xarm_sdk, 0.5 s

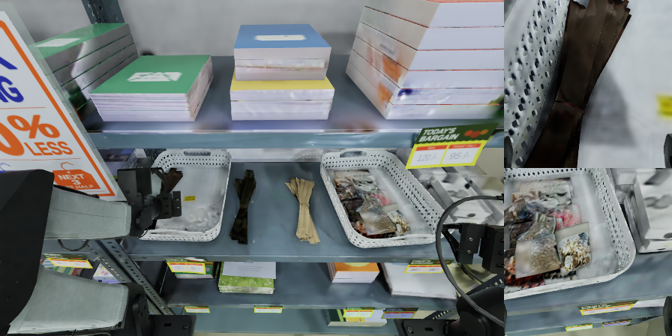R 134 -325 185, 81 -9 -58, -9 -100 2, 98. L 312 362 51, 73 19 -65, 18 -98 -8, 95. Camera -99 77 550, 75 2 -67, 2 -100 -2
right.set_servo_cartesian([133.6, -325.3, 185.4, 178.1, -54.5, -3.7])
right.set_gripper_position(848)
left.set_servo_cartesian([312.4, 362.1, 50.9, -172.7, -48.8, 4.7])
left.set_gripper_position(822)

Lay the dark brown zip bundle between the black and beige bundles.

right.set_servo_cartesian([133.7, -325.5, 185.7, 178.0, -54.5, -3.6])
right.set_gripper_position(850)
left.set_servo_cartesian([318.6, 362.9, 60.0, -173.0, -51.4, 5.0])
left.set_gripper_position(826)
